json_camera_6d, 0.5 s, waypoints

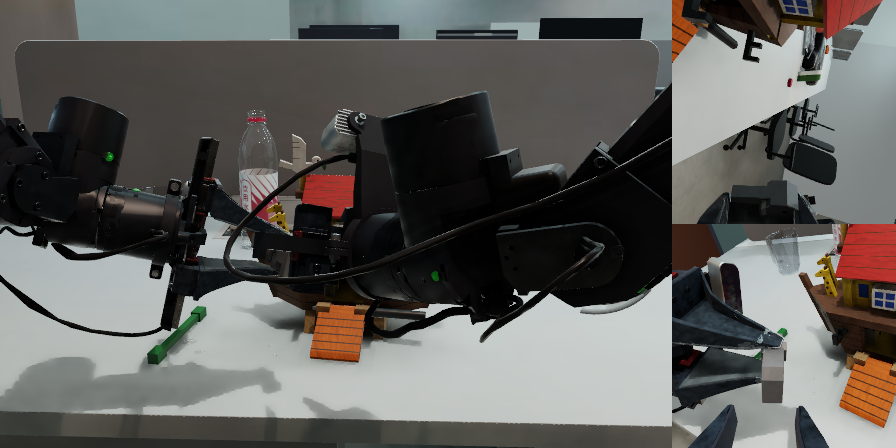R -16 25 496, -51 2 86, 85 13 50, 29. L -59 24 553, 93 20 30, 24 -97 -10, 31. Camera 306, 0 -96 -26
{"right": {"position": [-0.016, 0.025, 0.496], "rotation": [0.099, -0.991, 0.085, 0.855, 0.128, 0.503], "gripper": 0.029}, "left": {"position": [-0.059, 0.024, 0.553], "rotation": [-0.267, -0.165, 0.950, 0.238, -0.966, -0.101], "gripper": 0.031}}

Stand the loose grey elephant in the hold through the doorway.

{"right": {"position": [-0.017, 0.025, 0.495], "rotation": [0.098, -0.991, 0.086, 0.853, 0.128, 0.505], "gripper": 0.030}, "left": {"position": [-0.058, 0.019, 0.552], "rotation": [-0.249, -0.191, 0.950, 0.231, -0.964, -0.133], "gripper": 0.000}}
